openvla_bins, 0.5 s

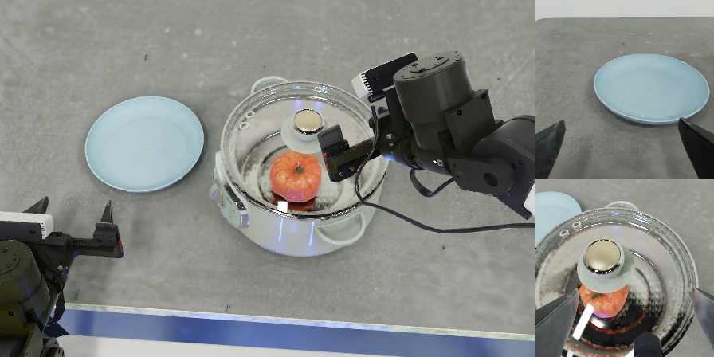R 110 -62 663, -37 -19 91, 88 -39 28, 88. L -267 40 749, 7 -64 76, 100 6 -4, 88. Camera 753, 1 -53 -85

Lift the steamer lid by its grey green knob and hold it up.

108 120 131 118 128 108 255 128 128 128 128 128 128 255
